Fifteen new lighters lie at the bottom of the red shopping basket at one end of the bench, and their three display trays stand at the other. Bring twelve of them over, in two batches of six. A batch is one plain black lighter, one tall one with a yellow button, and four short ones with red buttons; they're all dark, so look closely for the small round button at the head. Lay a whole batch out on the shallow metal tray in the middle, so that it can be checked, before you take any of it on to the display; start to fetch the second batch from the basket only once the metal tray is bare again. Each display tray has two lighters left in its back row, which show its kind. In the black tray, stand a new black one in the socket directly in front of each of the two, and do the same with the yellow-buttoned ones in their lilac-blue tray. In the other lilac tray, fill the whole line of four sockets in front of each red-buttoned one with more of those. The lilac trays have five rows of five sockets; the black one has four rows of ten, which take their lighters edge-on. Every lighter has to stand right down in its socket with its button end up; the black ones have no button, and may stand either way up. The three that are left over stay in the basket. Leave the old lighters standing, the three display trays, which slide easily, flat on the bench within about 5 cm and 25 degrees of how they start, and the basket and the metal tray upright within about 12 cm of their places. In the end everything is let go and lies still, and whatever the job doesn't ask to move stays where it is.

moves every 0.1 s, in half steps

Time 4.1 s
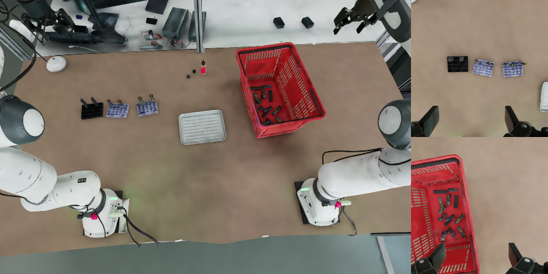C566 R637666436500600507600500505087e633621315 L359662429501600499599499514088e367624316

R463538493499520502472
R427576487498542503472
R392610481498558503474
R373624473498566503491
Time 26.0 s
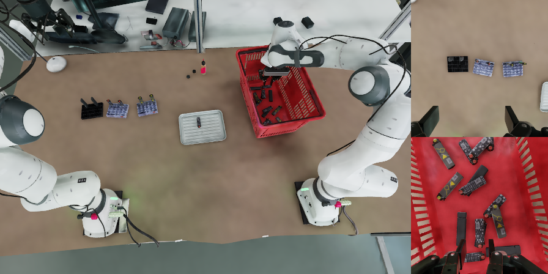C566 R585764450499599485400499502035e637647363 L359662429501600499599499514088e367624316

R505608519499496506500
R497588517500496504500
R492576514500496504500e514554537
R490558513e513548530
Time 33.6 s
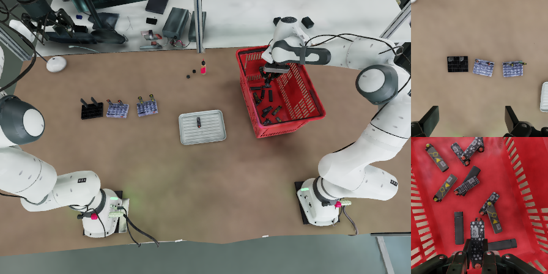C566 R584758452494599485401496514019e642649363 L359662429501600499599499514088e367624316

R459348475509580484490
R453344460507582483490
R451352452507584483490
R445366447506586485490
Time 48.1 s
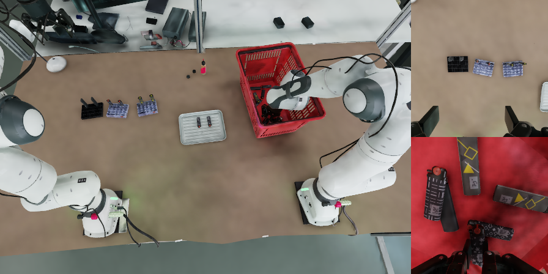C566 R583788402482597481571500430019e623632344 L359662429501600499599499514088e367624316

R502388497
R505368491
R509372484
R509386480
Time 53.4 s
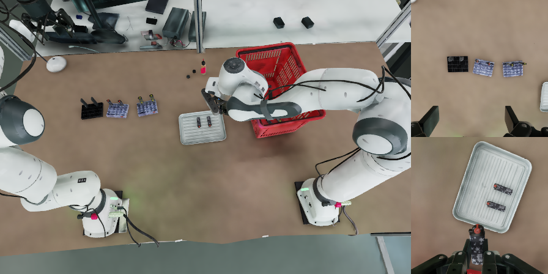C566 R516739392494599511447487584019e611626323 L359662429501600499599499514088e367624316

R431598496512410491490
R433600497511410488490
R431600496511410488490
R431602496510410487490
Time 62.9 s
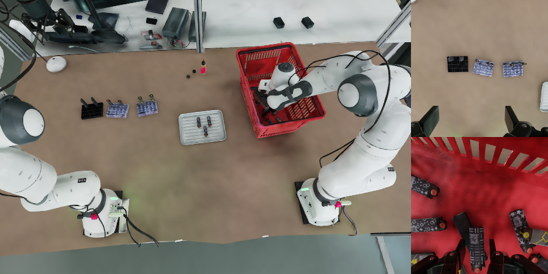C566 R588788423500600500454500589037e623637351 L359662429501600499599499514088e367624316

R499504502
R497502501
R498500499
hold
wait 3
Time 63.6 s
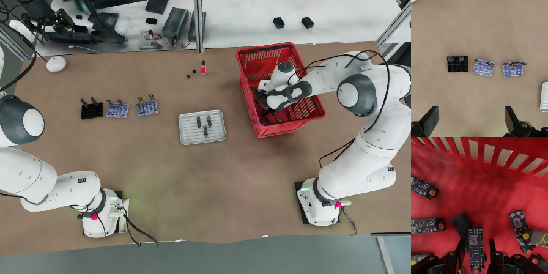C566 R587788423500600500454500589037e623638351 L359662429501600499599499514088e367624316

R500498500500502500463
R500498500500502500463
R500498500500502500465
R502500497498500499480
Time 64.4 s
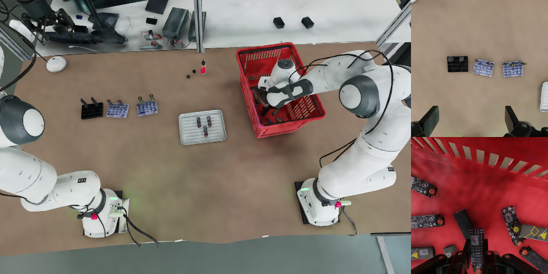C566 R587784425501600501455499589019e623636349 L359662429501600499599499514088e367624316

R504378484
R504392480
R505418475495496504490
R505438475495496504490
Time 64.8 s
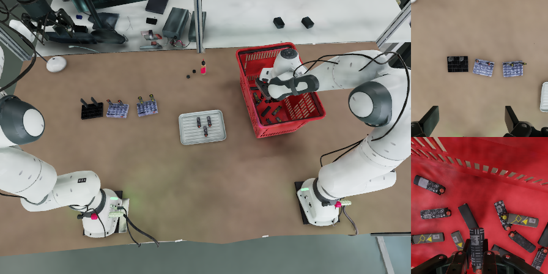C566 R587768427502600503456499590019e624630340 L359662429501600499599499514088e367624316

R506460473494496503490
R506476473494496503490
R504482472493496505490
R503484474493496505490
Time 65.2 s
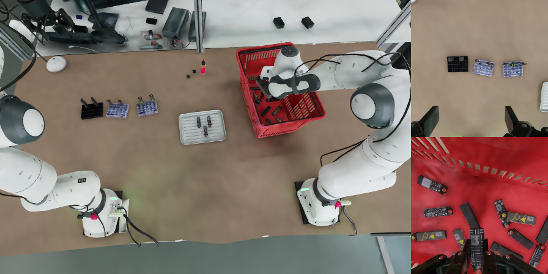C566 R587766426502600502456499590019e624629338 L359662429501600499599499514088e367624316

R503484474493496505490
R502484476495496504490
R504484480496496503490
R504486484
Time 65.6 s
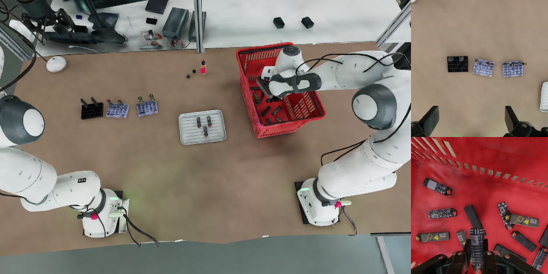C566 R587765424501600500456500590019e625628337 L359662429501600499599499514088e367624316

R504490489
R500496496
hold
R499504502
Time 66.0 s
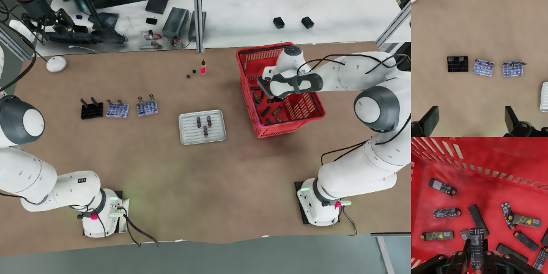C566 R588764423501600500455500589019e625627335 L359662429501600499599499514088e367624316

R498504503
R498504503
R498504503
R498504503
R498504503
R498504503
R498504503
R488452500501516503490
R477398496501534503490
R462350490500548500490
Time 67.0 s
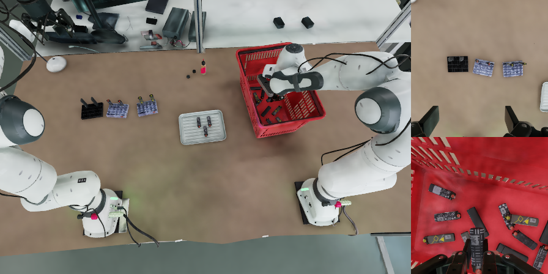C566 R586759423498600499462501593019e625626332 L359662429501600499599499514088e367624316

R451318485502556497490
R435312473503560495490
R421322465502562497490
R404344458502562497490
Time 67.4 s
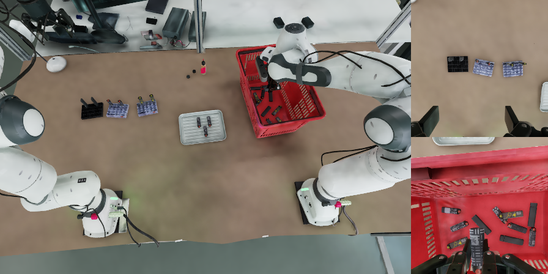C566 R576732420499600500489500599019e624622319 L359662429501600499599499514088e367624316

R393362459501562498490
R377386457501562498490
R367404456500562500490
R356426455500564500490
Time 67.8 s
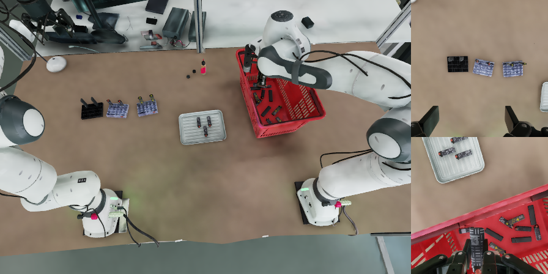C566 R557715412500600501518499598019e622622314 L359662429501600499599499514088e367624316

R348440452500564500490
R340462455498564499490
R335478459498564499490
R333496467497562496490
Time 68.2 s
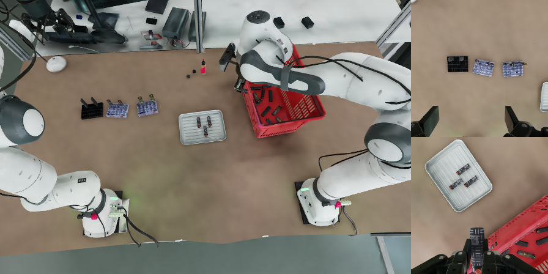C566 R533707400498600501547500588019e618623316 L359662429501600499599499514088e367624316

R335506475498562495490
R334516477500562496490
R332524478500562496490
R333536479500564496490
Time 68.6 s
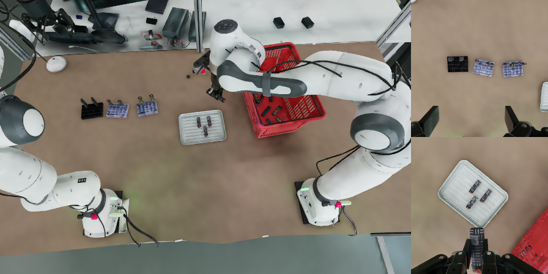C566 R509709392498600500570501571019e610627326 L359662429501600499599499514088e367624316

R333546479500564496490
R347574484502564497490
R360600489502564497490
R403636506503564495490
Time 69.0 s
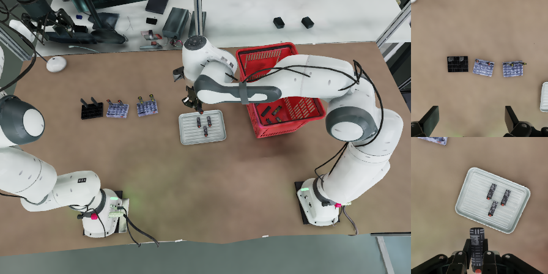C566 R487719384499600498588502548019e597636335 L359662429501600499599499514088e367624316

R438662521506564497490
R466676532508560498490
R484682532508556498490
R494680527510540499490
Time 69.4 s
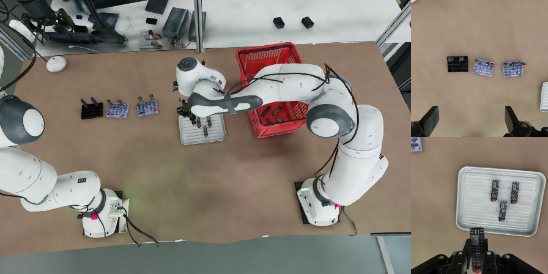C566 R482744385500600497598501522019e589645341 L359662429501600499599499514088e367624316

R497678521510524499490
R497666517510514499490
R497658514510508499490
R495640513510508499490
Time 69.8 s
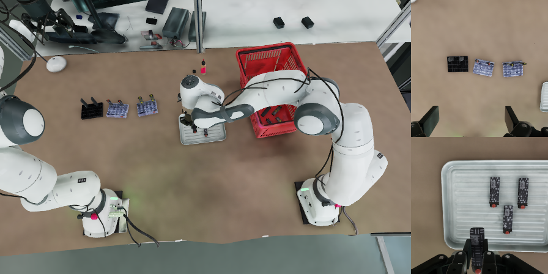C566 R482769385500600497599501516019e585653346 L359662429501600499599499514088e367624316

R492626514510506499490
R492606514510506499490
R492592514510504499490e464546503
R491572516510504499490e469538499
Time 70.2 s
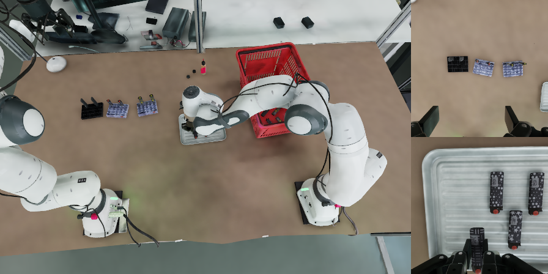C566 R483784385500600497599500516019e581660349 L359662429501600499599499514088e367624316

R490556515510504499490
R486536513509504500490
R486522513507504499490
R487514516507506499490
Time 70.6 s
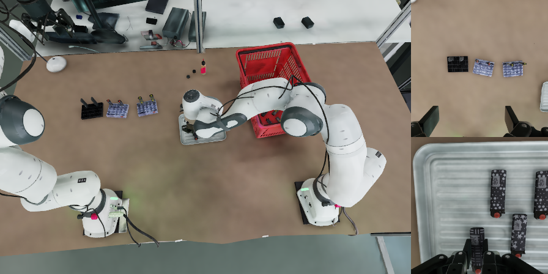C566 R483788385500600498599500516019e579662349 L359662429501600499599499514088e367624316

R488512514507506499490
R490514513507504499490
R491516511507504499490
R491514511507504499490
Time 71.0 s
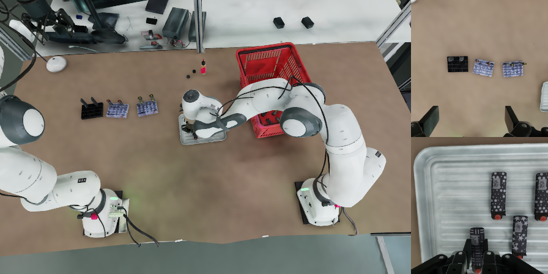C566 R482789386500600499599500515019e579662348 L359662429501600499599499514088e367624316

R492512510504502500490
R494506506
R497502505
R500498504
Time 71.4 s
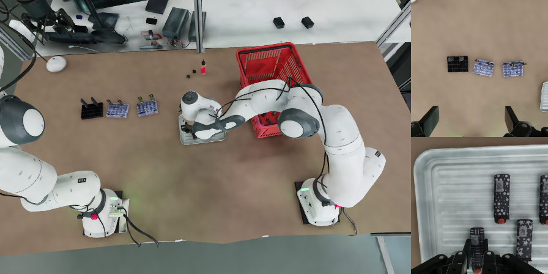C566 R481790387500600501599500514019e578664348 L359662429501600499599499514088e367624316

R502496501
R503496499
R504498497
R504498497
R504498497
R504498497
R504498497
R504498497
R504498497500500500514
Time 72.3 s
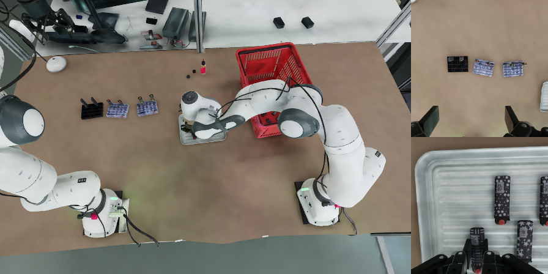C566 R481790387500600501599500514019e578664349 L359662429501600499599499514088e367624316

R504496497500500500509
R504496497500500500509
R504496497
R504480497
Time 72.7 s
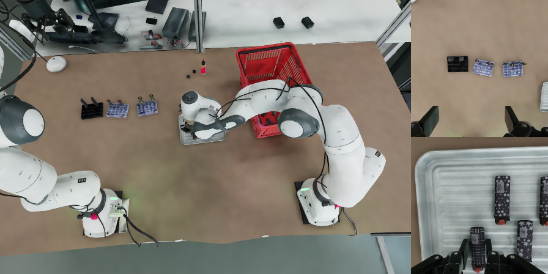C566 R481790387500600501599500514028e578663348 L359662429501600499599499514088e367624316

R504466497
R525418505500504500509
R549376511501508498509
R580348517499516497508
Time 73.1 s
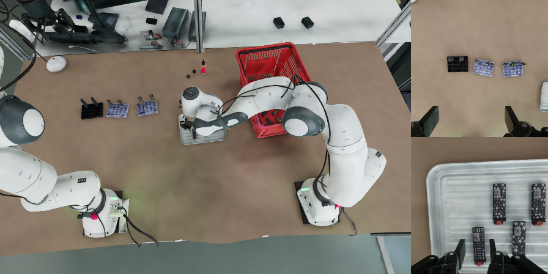C566 R482781390498600503599501512037e582658347 L359662429501600499599499514088e367624316

R601332515496520495500
R614332508493522496500
R617338503493524496500
R616346500492522498500
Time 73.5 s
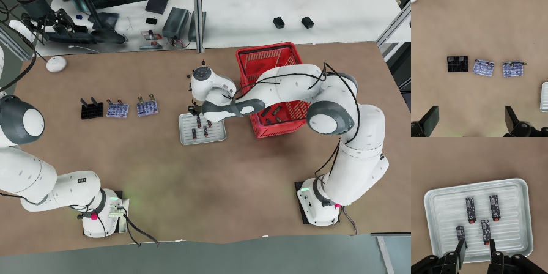C566 R496756396500600504600500501037e594642342 L359662429501600499599499514088e367624316

R612350500494522499500
R613356503493520501500
R614358504493520501500
R621366508492518502500
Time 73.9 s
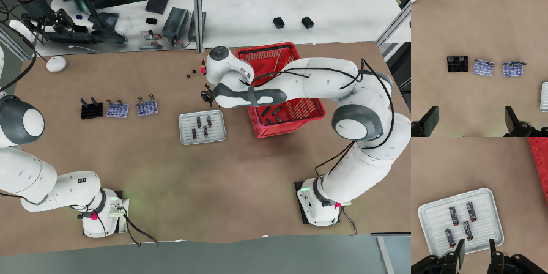C566 R512735401501600504599500487037e606631332 L359662429501600499599499514088e367624316

R626370512492516502500
R634386517492516502500
R641398521492516502500
R649424523493516505500
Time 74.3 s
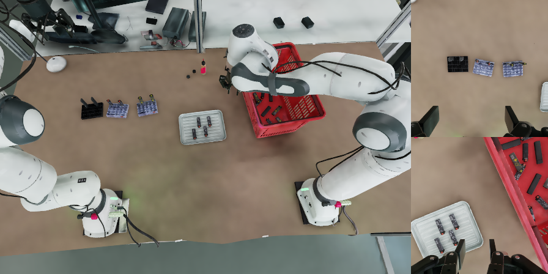C566 R533719407503600504597498476037e615625322 L359662429501600499599499514088e367624316

R653442525492516507500
R656472524492516507500
R656494524492516507500
R643532522493514508500
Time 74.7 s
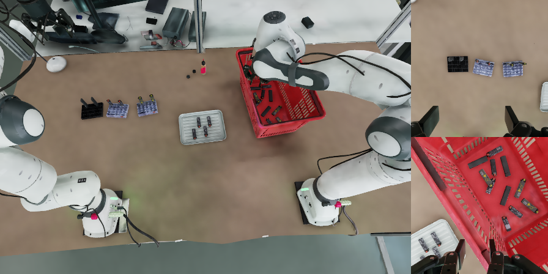C566 R556716414504600503594497466037e622622316 L359662429501600499599499514088e367624316

R628560521494514510500
R599596519496514511500
R579620514496516511500
R551640510497516510500
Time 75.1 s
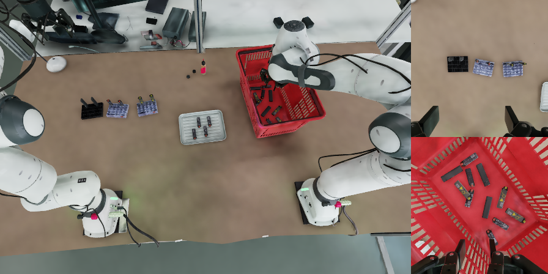C566 R579731418504600502589497455037e625622316 L359662429501600499599499514088e367624316

R531654510497516510500
R515664515497518510500
R508668518498520508500
R505660519497522505500
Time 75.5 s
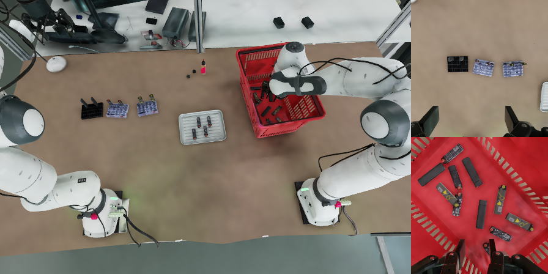C566 R584755418501600501585499448037e623624325 L359662429501600499599499514088e367624316

R506650522497522505500
R505632523498522503500
R506618526499522502500
R503598524500516500500
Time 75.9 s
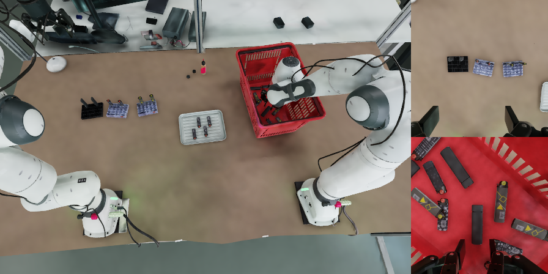C566 R586776418500600499579500438037e621630338 L359662429501600499599499514088e367624316

R499584522500510500500
R495562522
R492548523
R491528525
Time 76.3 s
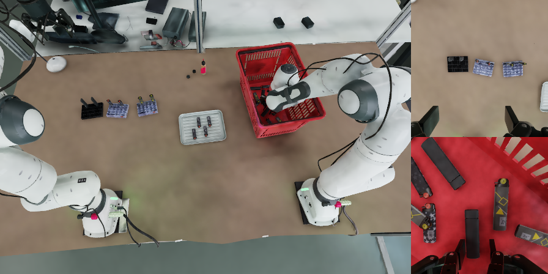C566 R587785418499600499577500436037e620634345 L359662429501600499599499514088e367624316

R491516525
R491508525
R491504525
R491504525
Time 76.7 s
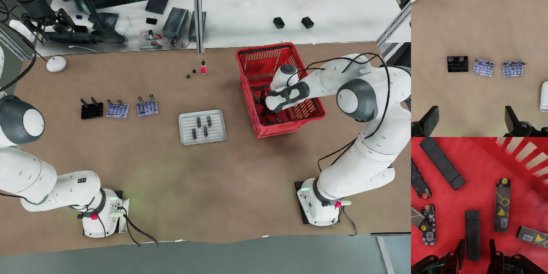C566 R587786418499600499577500436037e619634346 L359662429501600499599499514088e367624316

R492506523
R492506518
R495508513
R497506505
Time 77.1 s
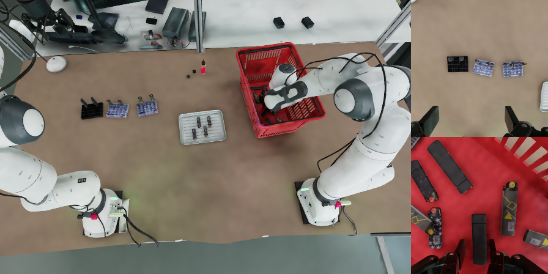C566 R586787421500600500577500436037e618635347 L359662429501600499599499514088e367624316

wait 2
R504496497
R502496497
R502496497
R502496497
R502496497
R502496497
R502496497
R502496497
R505500496
R509504496
R509508496
